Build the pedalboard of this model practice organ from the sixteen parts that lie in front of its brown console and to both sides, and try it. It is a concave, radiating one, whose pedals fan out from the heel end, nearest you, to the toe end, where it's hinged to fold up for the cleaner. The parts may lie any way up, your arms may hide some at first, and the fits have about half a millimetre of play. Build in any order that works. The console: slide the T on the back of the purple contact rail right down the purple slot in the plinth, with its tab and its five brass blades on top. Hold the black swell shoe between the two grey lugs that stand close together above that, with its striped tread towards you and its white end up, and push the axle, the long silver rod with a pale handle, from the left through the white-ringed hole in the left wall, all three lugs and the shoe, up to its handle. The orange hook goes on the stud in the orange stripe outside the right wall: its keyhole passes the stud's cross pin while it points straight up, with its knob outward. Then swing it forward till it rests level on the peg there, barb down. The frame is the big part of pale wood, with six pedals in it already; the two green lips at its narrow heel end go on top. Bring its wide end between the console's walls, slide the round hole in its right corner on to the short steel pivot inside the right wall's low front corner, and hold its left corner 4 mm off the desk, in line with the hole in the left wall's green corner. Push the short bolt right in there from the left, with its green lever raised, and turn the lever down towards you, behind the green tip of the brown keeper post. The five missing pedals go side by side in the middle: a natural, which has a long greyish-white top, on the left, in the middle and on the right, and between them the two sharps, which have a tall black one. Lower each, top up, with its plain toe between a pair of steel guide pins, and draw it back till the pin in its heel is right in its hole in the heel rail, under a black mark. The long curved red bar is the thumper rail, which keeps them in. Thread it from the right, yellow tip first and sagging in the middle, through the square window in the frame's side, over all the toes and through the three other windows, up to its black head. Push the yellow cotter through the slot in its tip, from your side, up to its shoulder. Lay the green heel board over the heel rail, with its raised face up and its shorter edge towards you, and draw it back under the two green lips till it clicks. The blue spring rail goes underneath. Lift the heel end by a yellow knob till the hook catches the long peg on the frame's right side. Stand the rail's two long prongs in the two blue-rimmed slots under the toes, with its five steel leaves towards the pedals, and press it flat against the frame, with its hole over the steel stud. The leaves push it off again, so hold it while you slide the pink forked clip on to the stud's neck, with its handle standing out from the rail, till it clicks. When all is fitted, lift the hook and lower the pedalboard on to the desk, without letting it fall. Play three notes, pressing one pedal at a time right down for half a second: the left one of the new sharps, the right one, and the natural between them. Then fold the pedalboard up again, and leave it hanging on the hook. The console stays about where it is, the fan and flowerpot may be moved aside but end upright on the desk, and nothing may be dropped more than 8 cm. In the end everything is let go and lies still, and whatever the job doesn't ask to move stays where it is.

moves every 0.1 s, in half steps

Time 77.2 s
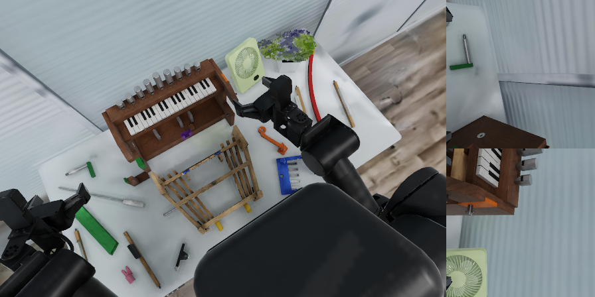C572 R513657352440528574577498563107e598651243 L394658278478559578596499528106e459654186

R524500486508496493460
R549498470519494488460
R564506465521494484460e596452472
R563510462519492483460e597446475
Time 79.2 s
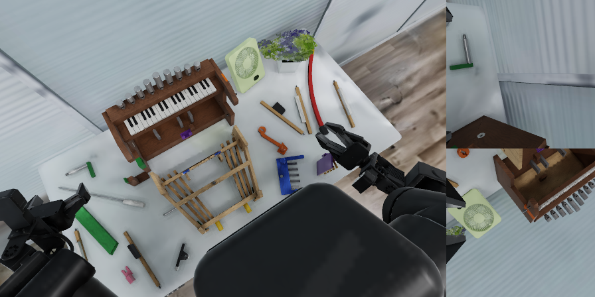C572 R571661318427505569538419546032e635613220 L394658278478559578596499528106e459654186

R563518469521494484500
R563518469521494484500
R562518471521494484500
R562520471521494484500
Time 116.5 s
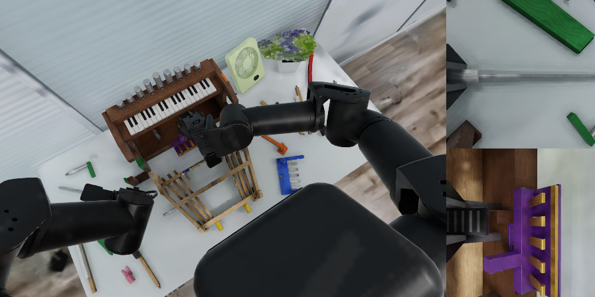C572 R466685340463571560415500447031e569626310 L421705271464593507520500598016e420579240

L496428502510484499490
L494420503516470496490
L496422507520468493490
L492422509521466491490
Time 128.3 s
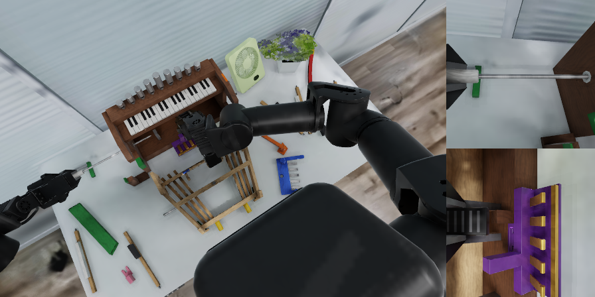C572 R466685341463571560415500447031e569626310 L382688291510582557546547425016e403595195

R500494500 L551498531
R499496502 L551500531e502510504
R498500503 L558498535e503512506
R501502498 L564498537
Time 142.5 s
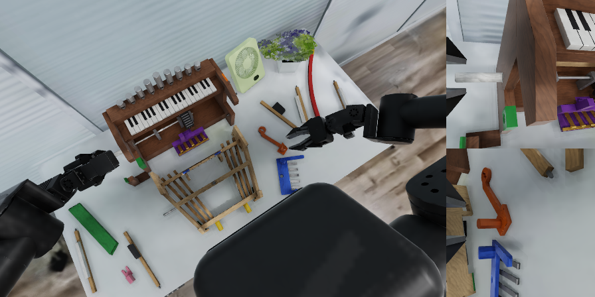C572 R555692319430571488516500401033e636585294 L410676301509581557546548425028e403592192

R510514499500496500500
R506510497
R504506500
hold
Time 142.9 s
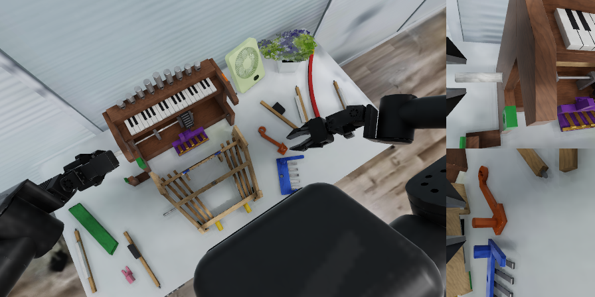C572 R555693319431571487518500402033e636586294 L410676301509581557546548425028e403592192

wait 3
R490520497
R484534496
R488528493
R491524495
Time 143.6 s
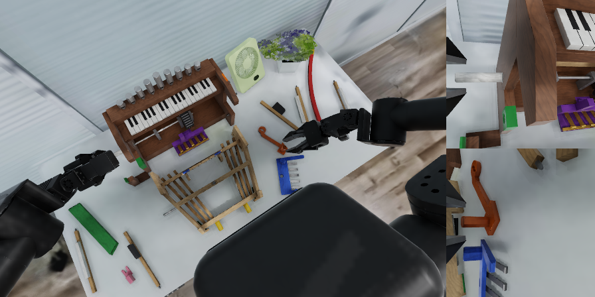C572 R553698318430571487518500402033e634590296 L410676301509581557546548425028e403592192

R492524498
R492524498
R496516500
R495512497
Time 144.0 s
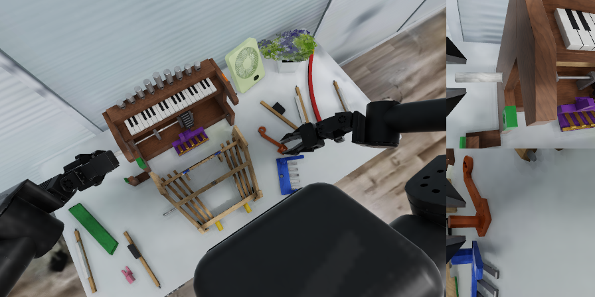C572 R551701318430571487518500402033e633593297 L410676301509581557546548425028e403592192

R496514500
R497516498
R496516500
R495514497
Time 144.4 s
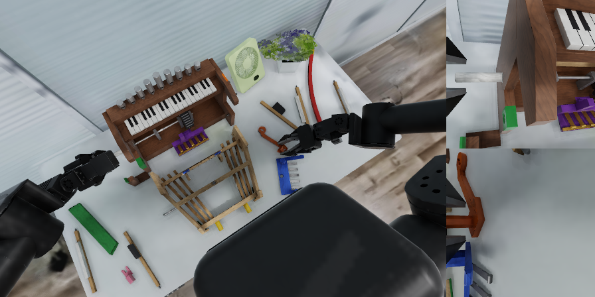C572 R550704318430571487518500402033e632596298 L410676301509581557546548425028e403592192

R498508499
hold
hold
hold
hold
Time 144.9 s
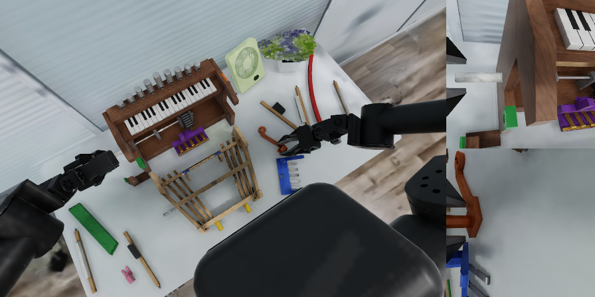C572 R550705318430571487518500402033e631596298 L410676301509581557546548425028e403592192

R500500500501498498467
R500500500501498498467
R497498501500500500480
R497498501499500502487
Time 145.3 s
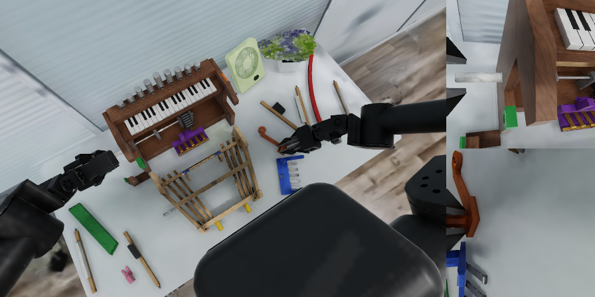C572 R550705318431571487519500402014e631596298 L410676301509581557546548425028e403592192

R497498501499500502487
R497498501502500501487
hold
hold
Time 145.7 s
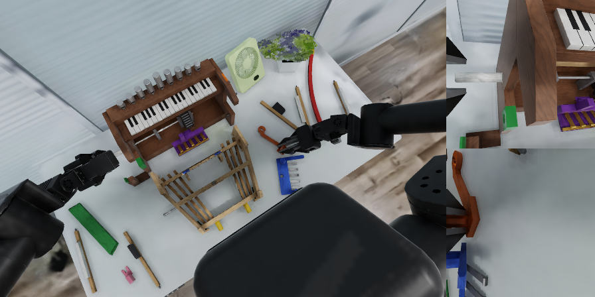C572 R550705318431571487519500402014e632596298 L410676301509581557546548425028e403592192

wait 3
R500474500
R500450500
R498450508488510500490
R494464510476522502490
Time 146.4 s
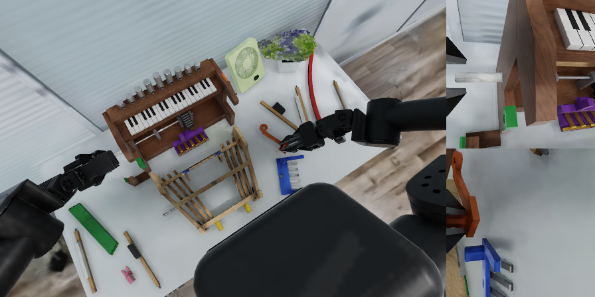C572 R550697318430570486513493401014e634591296 L410676301509581557546548425028e403592192

R491468516473524503490
R491466520472524500490
R486460529474524501490
R484456532474522501490
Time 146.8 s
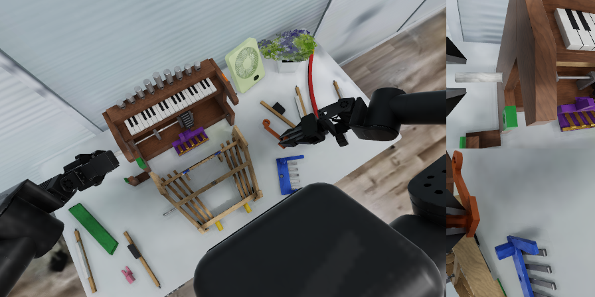C572 R548691321427567484495471404014e634589296 L410676301509581557546548425028e403592192

R484454537474524501490
R479452541474524501490
R478450543474524501490
R476448551476524502490
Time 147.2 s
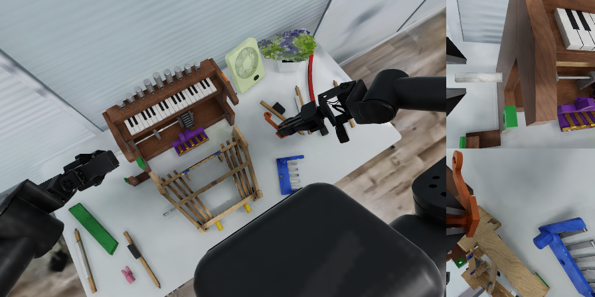C572 R545681328424563484478451415014e634587297 L410676301509581557546548425028e403592192

R475448552476522502490
R474446554476522502490
R473446556476522502490
R473448556477522503490
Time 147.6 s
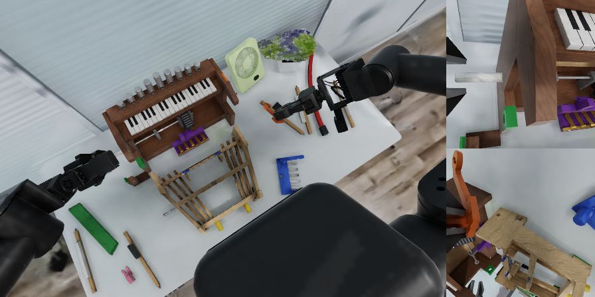C572 R541673336422560484467437430014e631588300 L410676301509581557546548425028e403592192

R471448555477524503490
R472450553476522502490
R471450555477522503490
R470448557478522502490
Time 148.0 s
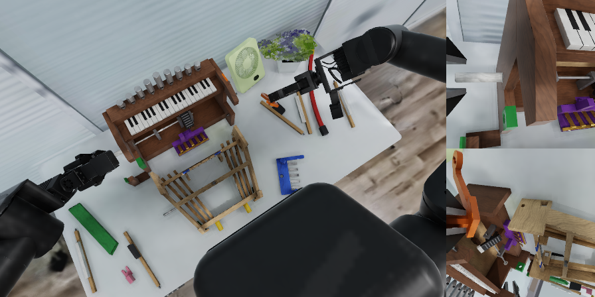C572 R535663346418556487457425450014e627590304 L410676301509581557546548425028e403592192

R472450553476522502490
R468448556476522502490
R469452554476522502490
R467448555475524504490
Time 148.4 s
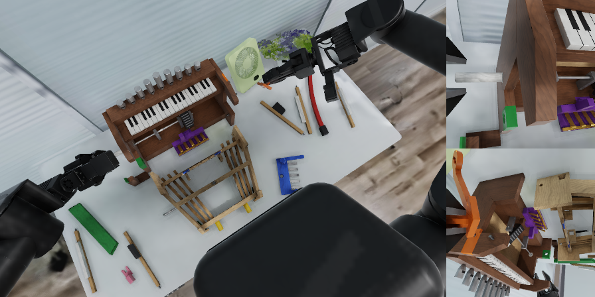C572 R529653357416554490450417476014e619593310 L410676301509581557546548425028e403592192

R470452552474524501490
R470454549474524501490
R470460545473526503490e471518514
R470464540473524503490e478518510
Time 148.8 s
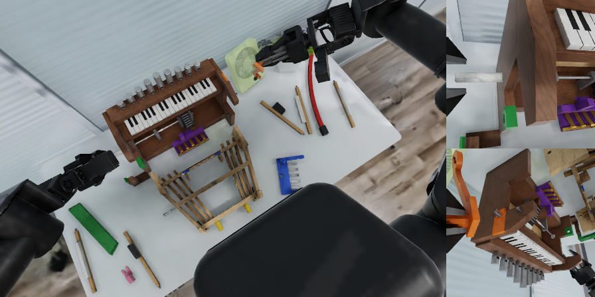C572 R523644367414551495448414503014e614595314 L410676301509581557546548425028e403592192

R470470536471524502490
R471472534471524502490
R473476526473524503490
R474480522472524500490
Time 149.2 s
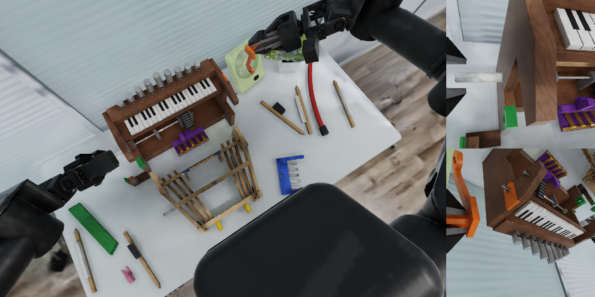C572 R517638374413550500453418531014e612597314 L410676301509581557546548425028e403592192

R477486512472524500490
R476488509472524500490
R478496499472522500490
R474500492473522503490
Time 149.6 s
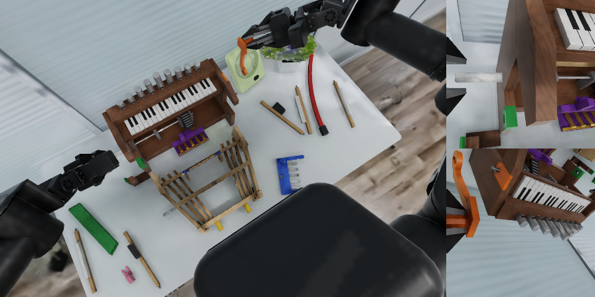C572 R512637376413550505461427556014e614596313 L410676301509581557546548425028e403592192

R476506486484512500490
R478508483
R482506487
R484504491
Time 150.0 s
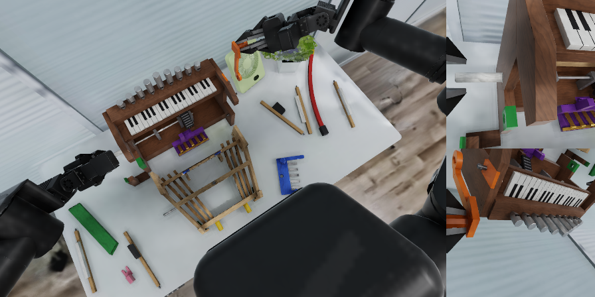C572 R509638373414550506463429560014e615596313 L410676301509581557546548425028e403592192

R486504492
R486504492
R486504492
R486504492
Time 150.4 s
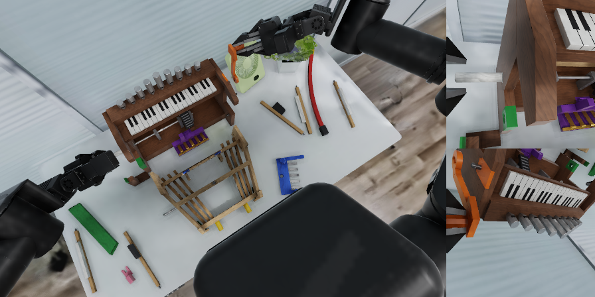C572 R507639372414550506463429560014e614596313 L410676301509581557546548425028e403592192

R491502495
R497500498
hold
hold
R488500498496500502490
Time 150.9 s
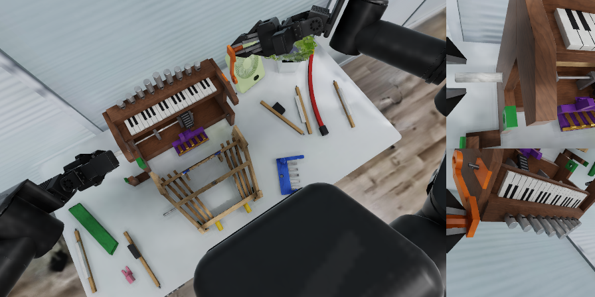C572 R505639371414550505463429560014e614596313 L410676301509581557546548425028e403592192

R479500493
R487502495
R489500499496500500490
R487502499493500496490
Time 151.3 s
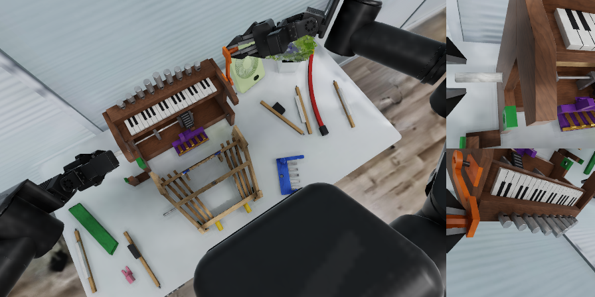C572 R503639370413550504463431562014e613597314 L410676301509581557546548425028e403592192

R490498497500500500490
R498496492508500507490
R504496489510500506490
R506498490509500505490
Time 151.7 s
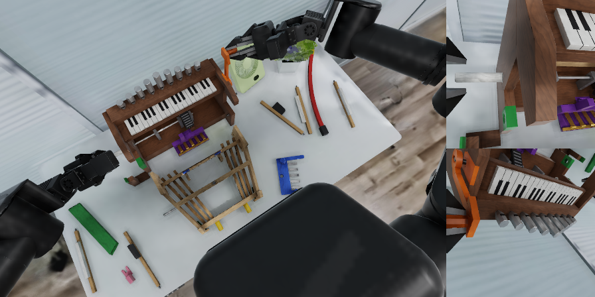C572 R502639369412548507465427559014e613597313 L410676301509581557546548425028e403592192

R500500496
R497502501497498498490
R495500501495498497490
R495500501495500497490
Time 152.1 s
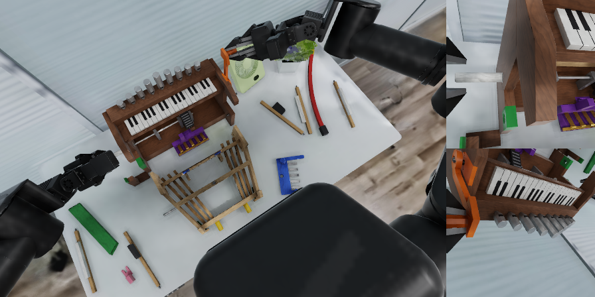C572 R501639368413548505464428560014e613597313 L410676301509581557546548425028e403592192

hold
hold
hold
hold
R493500496
